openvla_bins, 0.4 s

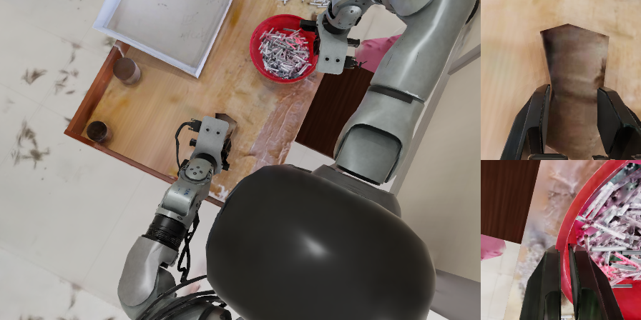R 170 -236 695, -6 18 98, -99 -13 -4, 5. L -46 -48 707, 22 -52 82, 95 31 -5, 33. Camera 704, 0 -16 -99

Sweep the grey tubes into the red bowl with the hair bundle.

124 129 139 125 130 129 0 127 127 127 129 127 127 0
